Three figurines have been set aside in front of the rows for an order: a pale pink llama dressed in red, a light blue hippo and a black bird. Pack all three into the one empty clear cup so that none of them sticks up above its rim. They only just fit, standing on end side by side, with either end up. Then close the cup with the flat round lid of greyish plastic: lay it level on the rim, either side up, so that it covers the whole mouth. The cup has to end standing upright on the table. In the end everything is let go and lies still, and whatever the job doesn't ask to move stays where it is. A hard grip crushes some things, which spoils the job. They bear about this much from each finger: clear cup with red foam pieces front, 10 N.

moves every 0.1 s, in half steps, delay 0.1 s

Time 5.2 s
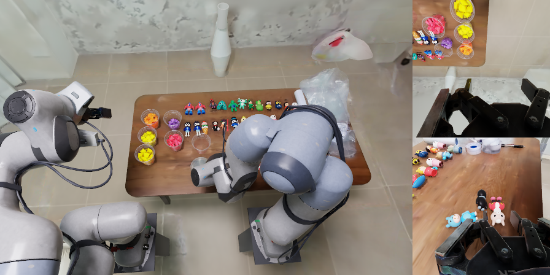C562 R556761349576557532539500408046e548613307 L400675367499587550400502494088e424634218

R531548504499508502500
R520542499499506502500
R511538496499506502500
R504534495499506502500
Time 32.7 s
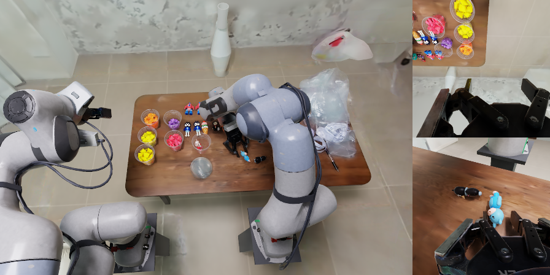C562 R544768368541554427413498450047e546640346 L400675367499587550400502494088e424634218

R513504498506496500500
R513504498506496500500
R513504498506496500500
R513504498506496500500
R513504498506496500500
R513500498
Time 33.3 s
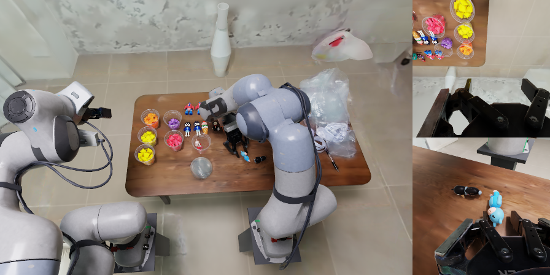C562 R545769367541555427413498450047e546639346 L400675367499587550400502494088e424634218

R511498499503496500460
R510498501503496500460
R507498501501498498460
R503500503500498500470
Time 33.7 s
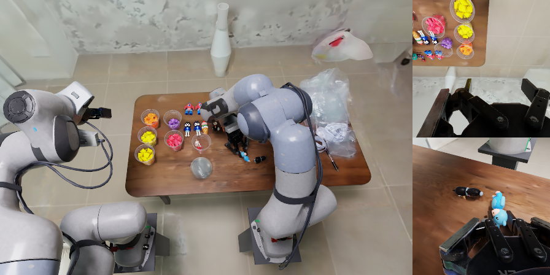C562 R546769367541556428414499450030e547638345 L400675367499587550400502494088e424634218

R502500501500498500470
R500500503500498500470
hold
hold
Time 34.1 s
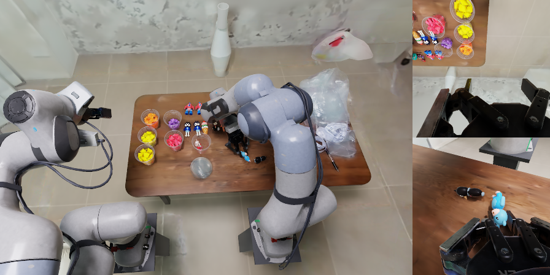C562 R546769367542556429414500449030e547638345 L400675367499587550400502494088e424634218

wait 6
R493472502503500503490
R489444504505500504490
R476404503515490510490
R466372499522478517490
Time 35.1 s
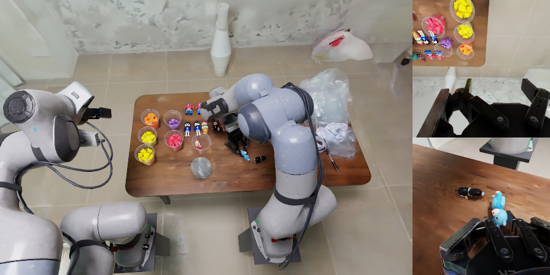C562 R545766369542558430414500448030e547635342 L400675367499587550400502494088e424634218

R458372493529458525490
R452386487533442529490
R452416485533432535490
R454440483531428538490
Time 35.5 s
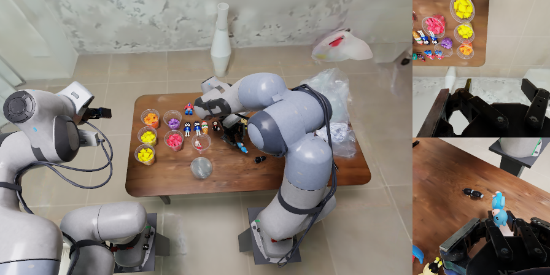C562 R538749371547572449427499432030e551622327 L400675367499587550400502494088e424634218

R459456486527428539490
R463462491523428541490
R464464495517428541490
R463464497516426543490
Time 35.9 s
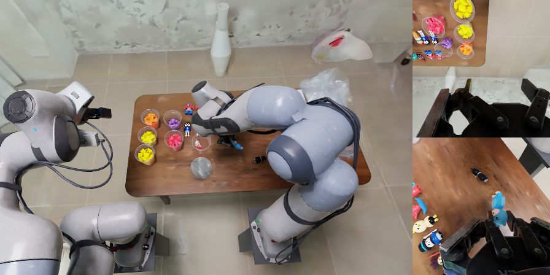C562 R529742371543587478458498409029e557612308 L400675367499587550400502494088e424634218

R459464498511426545490
R456466496509426545490
R453470493503428545490
R447474491497430546490
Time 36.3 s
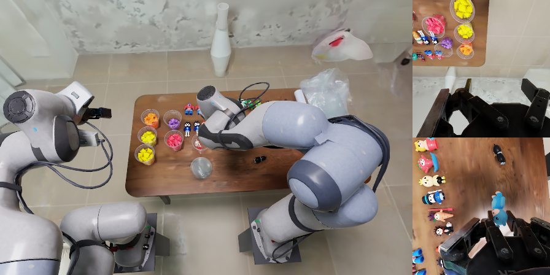C562 R522738372527596498498498400029e564608294 L400675367499587550400502494088e424634218

R444478494492432546490
R443480495487432545490
R440484498483430544490
R439488500480430544490
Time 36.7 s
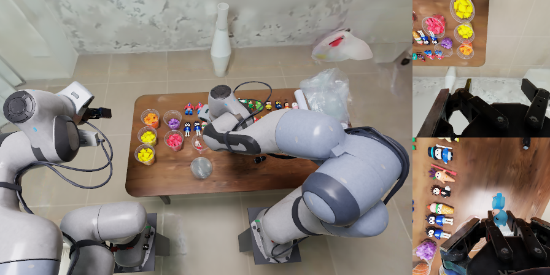C562 R514735371505600499537498407029e570607288 L400675367499587550400502494088e424634218

R435490501476430540490
R432490507473430537490
R427496510467430532490
R423502515464430529490
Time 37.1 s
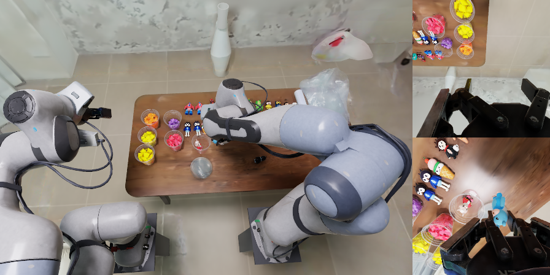C562 R508733369487598487570500428029e570608291 L400675367499587550400502494088e424634218

R422508519460430524490
R421512521457430521490
R426514520461440517490
R433516521465448512490
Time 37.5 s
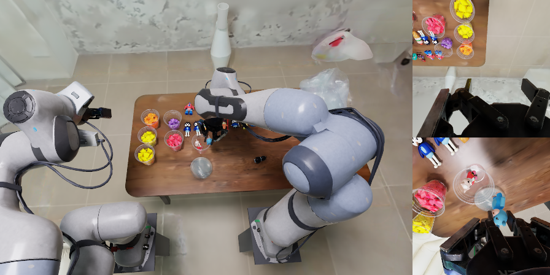C562 R500732368485592464591499459029e562610303 L400675367499587550400502494088e424634218

R449512519475468507490
R460506515483484507490
R470500510489494506490
R478492504492500506490
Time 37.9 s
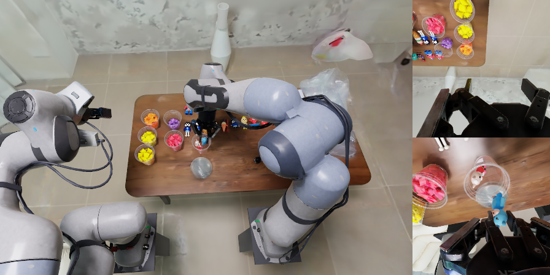C562 R495735370491588453597498477029e553614313 L400675367499587550400502494088e424634218

R480490501492502506490
R482490500493502505490
R485494502495502503490
R490500505
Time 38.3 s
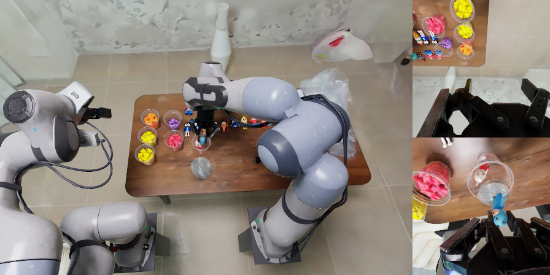C562 R494734370489587451597499477029e552615314 L400675367499587550400502494088e424634218

R495504503
R499508504
R500506503
hold
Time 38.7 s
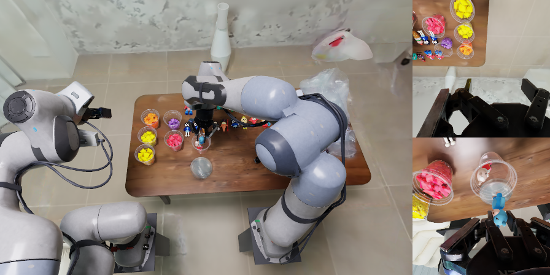C562 R492734370489586450597499477029e551615315 L400675367499587550400502494088e424634218

hold
R501496498
R501496498
R501496498
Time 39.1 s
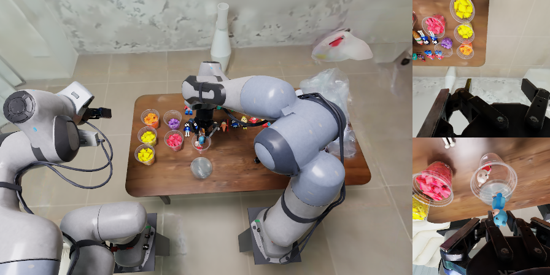C562 R492734371489586450597499476029e551615315 L400675367499587550400502494088e424634218

R503496497
R503496497
R503496497
R503496497
R501496498
R503496497
R503498497
hold
hold
R503502497
R503502497
R503502497
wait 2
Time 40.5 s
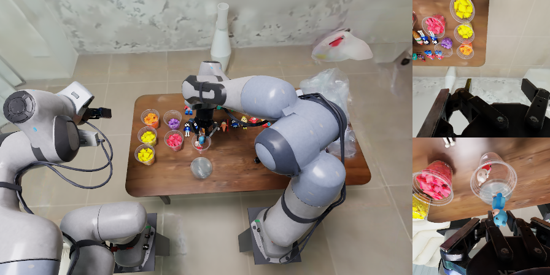C562 R493734370489586450597499476029e551615315 L400675367499587550400502494088e424634218

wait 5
R499510504492500503490
R499518507482500508490
R496534510478500510490
R494554516477500511490
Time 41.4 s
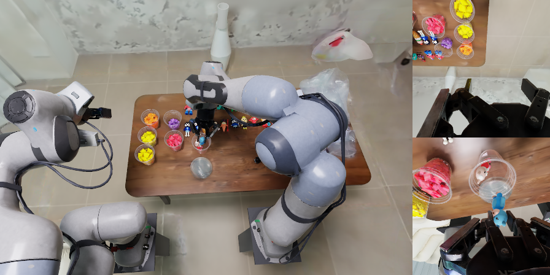C562 R493734369487584447597500476029e551616316 L400675367499587550400502494088e424634218

R488566519483498507490
R484570518489498504490
R481566515492498501490
R480562514
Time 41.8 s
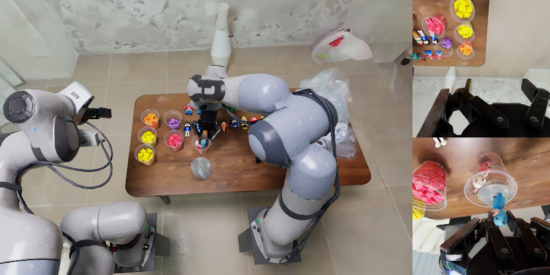C562 R495742370484579441597502476029e549619322 L400675367499587550400502494088e424634218

R481558518
R484558518e489530543
R486550519e493528542
R487542518
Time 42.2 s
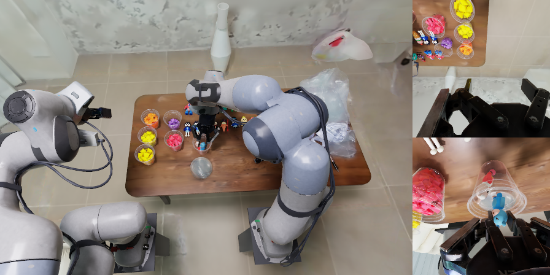C562 R493749370484579440597501476029e546622326 L400675367499587550400502494088e424634218

R493532517
R493522517
R493518517
R491516516
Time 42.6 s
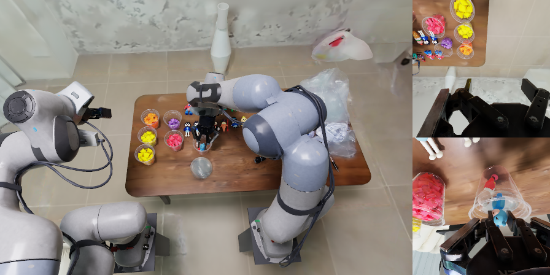C562 R493751370483578440597502475029e547623328 L400675367499587550400502494088e424634218

R492516515
R492516515
R494516513500498500514
R496514510500498500509
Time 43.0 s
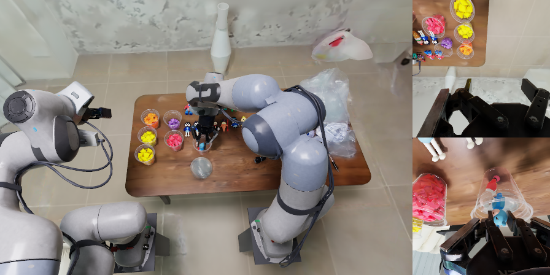C562 R492752371483578440597502476029e546624329 L400675367499587550400502494088e424634218

R500508506500498500509
R500502503500498500505
hold
R504494498
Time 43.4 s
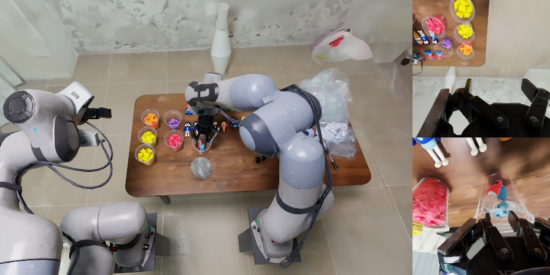C562 R492754372484578440597502476038e545626331 L400675367499587550400502494088e424634218

R504494498
R505496497
R505496497
R504496495
R504496495
R504496495
R502494494
R501494496
R501494496
R501496496
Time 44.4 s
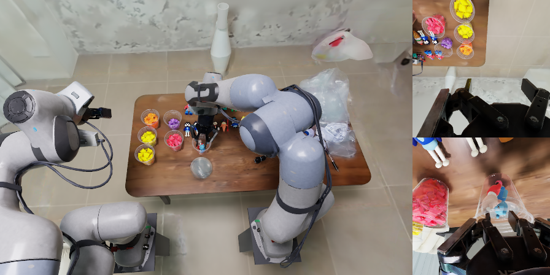C562 R492754372484578440597502477038e545626331 L400675367499587550400502494088e424634218

R503498497
R503500497
R503502497
R503502497
hold
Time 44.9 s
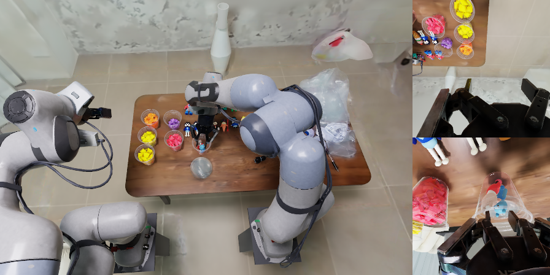C562 R492753372484578440597502477038e545625330 L400675367499587550400502494088e424634218

hold
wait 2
R500472503
R499446504
R511410502508508497500
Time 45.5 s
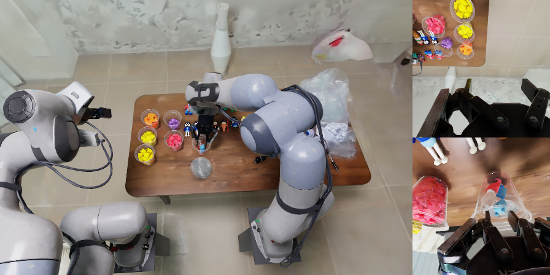C562 R492752372484578439597502477038e546624329 L400675367499587550400502494088e424634218

R521384503518514495500
R552400492537528485500
R576426477553540480500
R593460464565550472505
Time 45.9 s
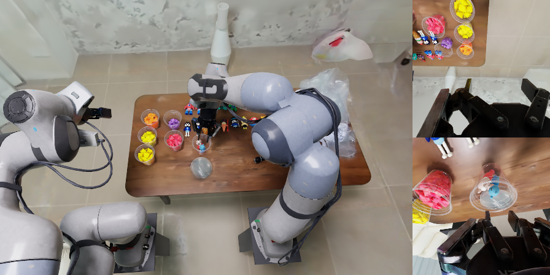C562 R496739374483585449596502471038e553617319 L400675367499587550400502494088e424634218

R600484450567552469505
R597496444567552466506
R592502447566552465500
R588508455564552460500
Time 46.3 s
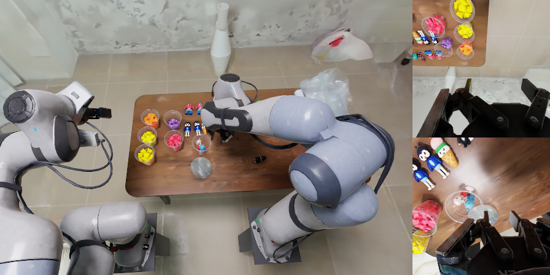C562 R512737370494599485586497449044e566608294 L400675367499587550400502494088e424634218

R588512463563550459500
R590520470559550454500
R591526476558548452500
R589536480553548448500
